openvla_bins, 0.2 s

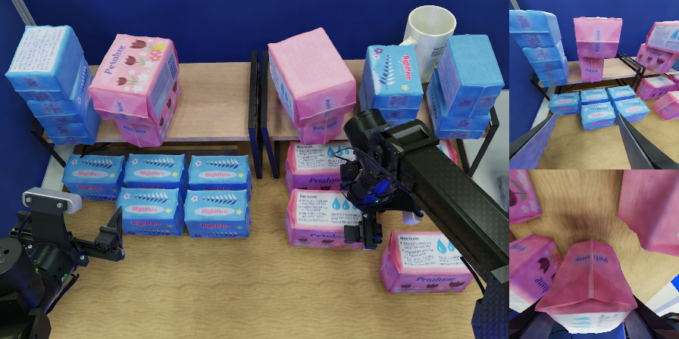R 166 81 848, -15 47 87, -3 88 -48, 71. L -252 59 740, 24 -64 73, 97 16 -17, 88. Camera 859, -6 -55 -83

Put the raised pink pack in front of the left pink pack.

128 129 131 128 128 128 103 128 128 128 128 128 128 255
